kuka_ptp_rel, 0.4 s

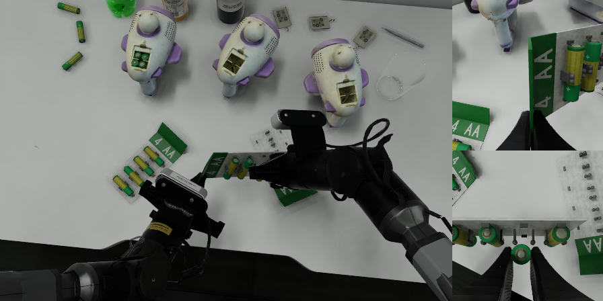R joints 30 92 -53 28 40 -4, 266 -86 140, 14 45 -88, 24 -88 -42, 12. L joints -75 96 -35 -86 -45 51, 232 32 131, 76 -25 -59, -37 -92 -9, 1. Camera 101 -30 863, 25 3 -97, 12 -99 0

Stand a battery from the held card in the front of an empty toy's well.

R: PTP_REL {A1 -1.46, A2 -5.94, A3 -9.09, A4 -16.87, A5 6.65, A6 8.81}
R: GRIP(0.0)
L: PTP_REL {A1 -0.25, A2 -0.05, A3 0.01, A4 -0.18, A5 -0.10, A6 0.05}
L: GRIP(0.0)
